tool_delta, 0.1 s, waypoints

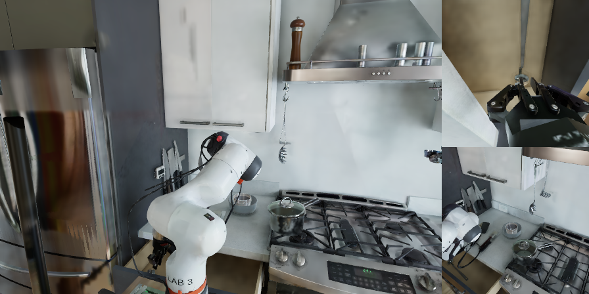R -300 796 972, -20 98 6, -40 -3 -92, 28. Camera 713, 0 23 97, 100 0 0

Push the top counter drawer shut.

R496520433502512507493
